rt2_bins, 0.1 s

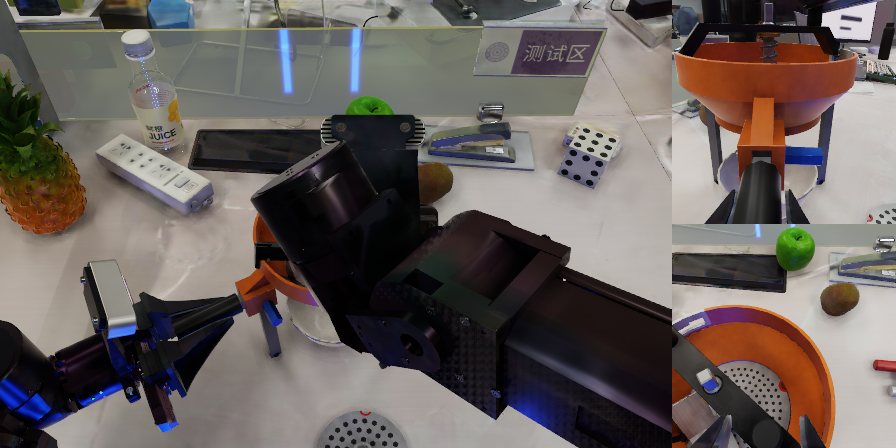R 389 -55 224, 81 -2 -59, -2 -100 0, 32. L 363 87 127, 47 -88 4, -88 -47 -1, 20. Camera 71 -26 604, 65 -1 -76, -1 -100 0

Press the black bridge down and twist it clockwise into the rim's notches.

0 128 128 127 128 127 129 156 128 128 128 128 128 128 255
